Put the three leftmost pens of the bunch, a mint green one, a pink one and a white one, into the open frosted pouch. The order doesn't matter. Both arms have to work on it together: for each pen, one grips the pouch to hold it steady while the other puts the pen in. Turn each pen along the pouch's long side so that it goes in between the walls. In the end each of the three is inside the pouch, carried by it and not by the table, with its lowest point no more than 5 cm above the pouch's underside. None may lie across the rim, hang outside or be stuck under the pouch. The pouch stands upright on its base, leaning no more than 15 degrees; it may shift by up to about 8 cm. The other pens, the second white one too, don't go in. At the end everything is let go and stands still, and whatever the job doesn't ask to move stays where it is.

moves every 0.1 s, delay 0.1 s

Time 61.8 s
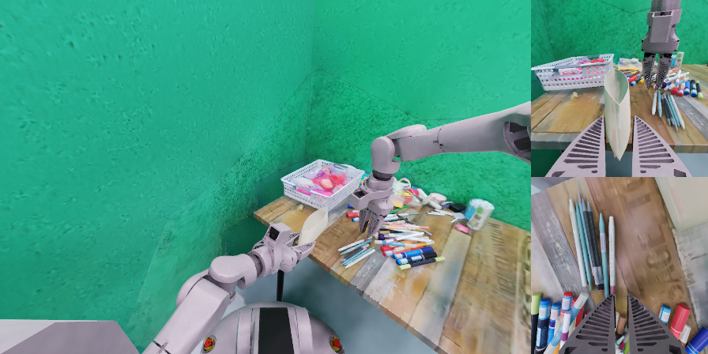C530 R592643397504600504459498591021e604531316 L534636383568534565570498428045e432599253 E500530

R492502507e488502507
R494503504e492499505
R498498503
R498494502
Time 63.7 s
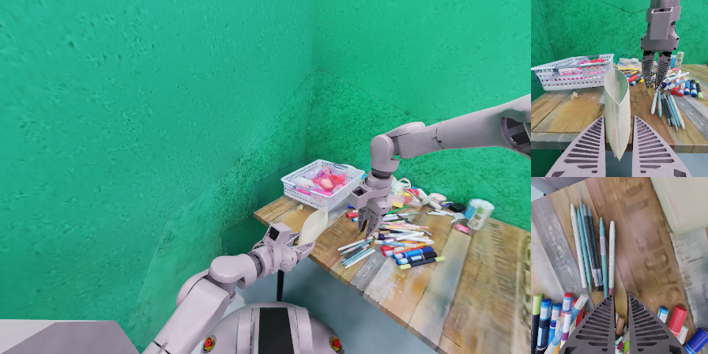C530 R591642395503600503459498591021e605529316 L534636383568534565570498428045e432599253 E500530

R504502496
hold
R499502501
R499503501
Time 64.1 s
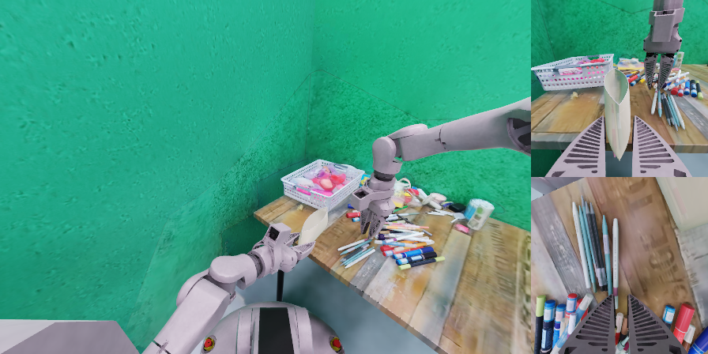C530 R593643394503600503461498592021e606528315 L534636383568534565570498428045e432599253 E500530

R499503500
R499503499
R497502503
R495502507
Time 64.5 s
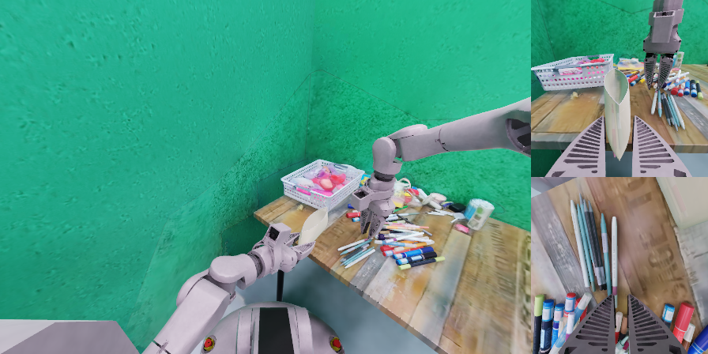C530 R594643395504600504462498592021e605529316 L534636383568534565570498428045e432599253 E500530

R491501508
R490502508e487503508
R491502505
R493499503
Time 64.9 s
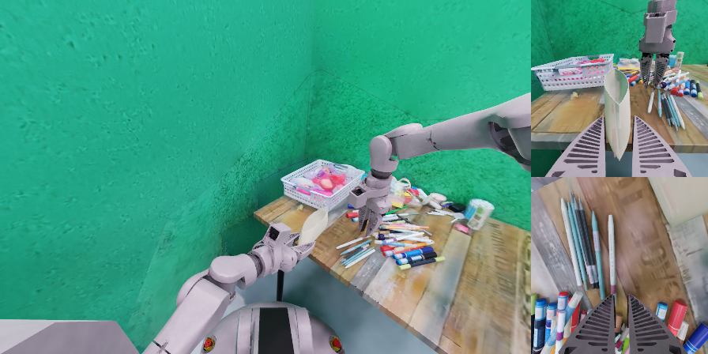C530 R592643399504600503462499592021e602530318 L534636383568534565570498428045e432599253 E500530

R495497500
R498497496
R499497494
R501498495
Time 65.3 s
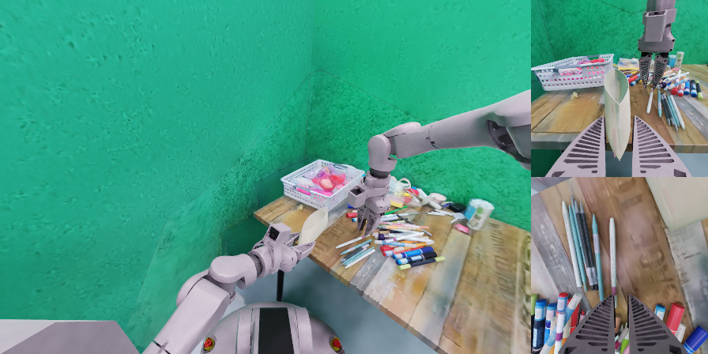C530 R591643397503600503461499592021e602529318 L534636383568534565570498428045e432599253 E500530

R502498495
R502498496
R501498499
hold
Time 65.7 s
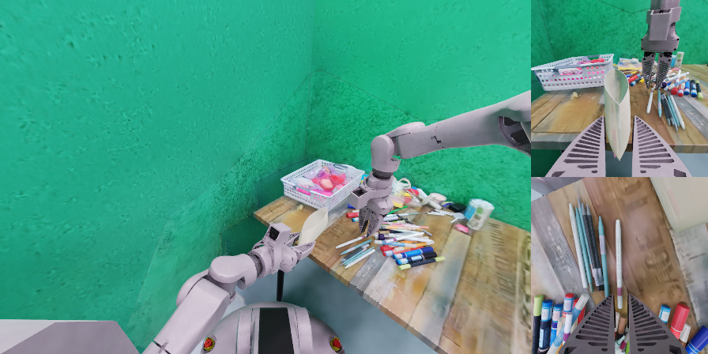C530 R592642396503600503461498592021e604527317 L534636383568534565570498428045e432599253 E500530

hold
hold
R500502501501499499500
R500505502501497499500
R499506501
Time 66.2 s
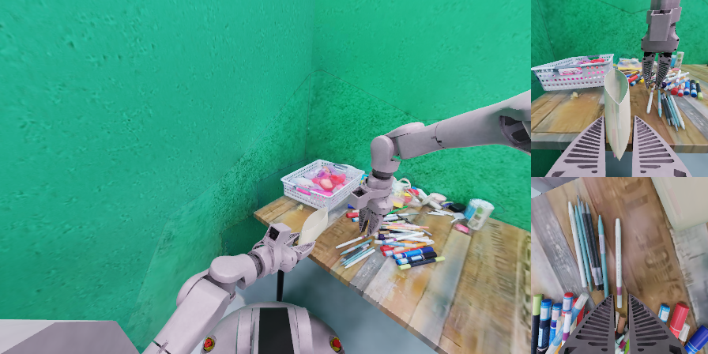C530 R592643396504600504460498592021e604527317 L534636383568534565570498428045e432599253 E500530

R498507499
R498508498
R499507498
R498506498
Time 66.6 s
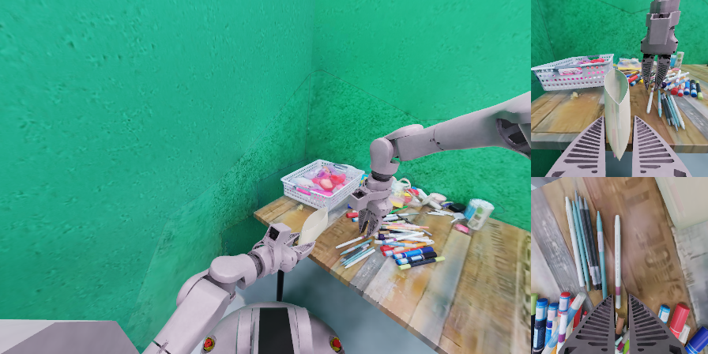C530 R593644397504600504460498591021e604528317 L534636383568534565570498428045e432599253 E500530

R498505498
R498504498
R498503499
R498502499
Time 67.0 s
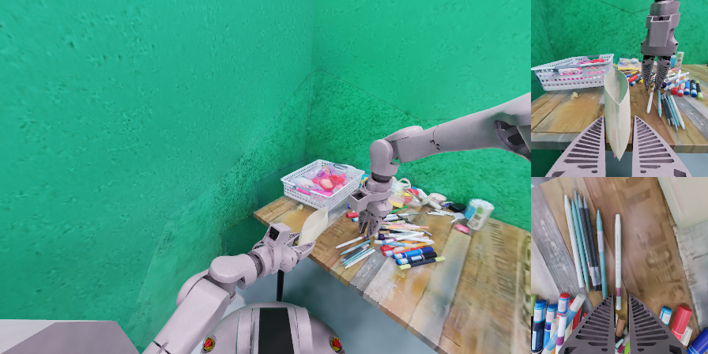C530 R593645397504600504460498591021e604529317 L534636383568534565570498428045e432599253 E500530

R498502498
R497502498
R498502499
R498501499
R498501499
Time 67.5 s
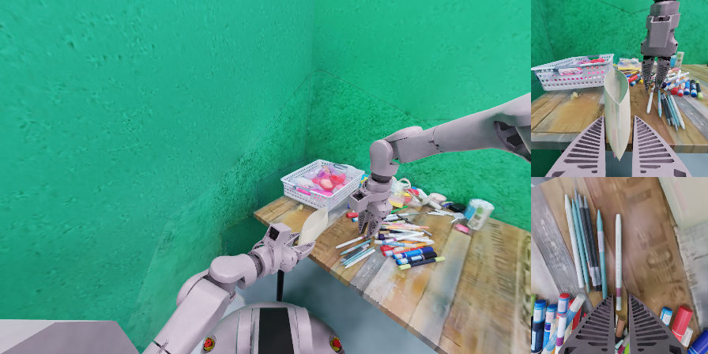C530 R592645396504600504459498591021e604529317 L534636383568534565570498428045e432599253 E500530

R499501499499500501479
R499501499499500501479
R497501501500500501494
R497501501500500500494
